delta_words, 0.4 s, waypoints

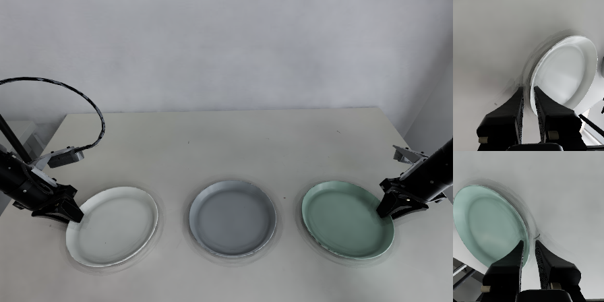R 326 486 301, -37 93 -8, 93 37 7, 22. L -328 483 295, 38 93 -1, 92 -38 -10, 21. Camera 507, -1 71 71, 100 2 0

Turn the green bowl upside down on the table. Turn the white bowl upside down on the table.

R near 1 tipaway 0 close 3 L down 1 tipaway 0 close 2
